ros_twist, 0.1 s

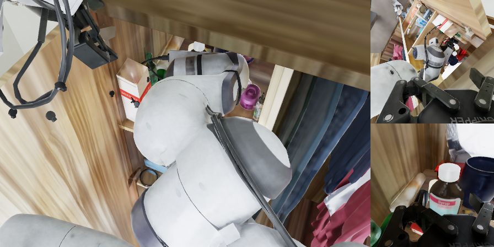R 644 134 78, 94 15 -31, 16 -99 -1, 88. L 282 220 468, 45 -18 -88, 82 47 32, 88. Camera -105 6 835, 56 13 -82, 22 -98 0

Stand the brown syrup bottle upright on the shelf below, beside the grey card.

right_twist: {linear: {x: 0.003, y: 0.003, z: -0.002}, angular: {x: 0.00, y: 0.00, z: 0.00}}
right_gripper: {position: 0.088}
left_twist: {linear: {x: 0.000, y: 0.000, z: 0.000}, angular: {x: 0.00, y: 0.00, z: 0.00}}
left_gripper: {position: 0.088}
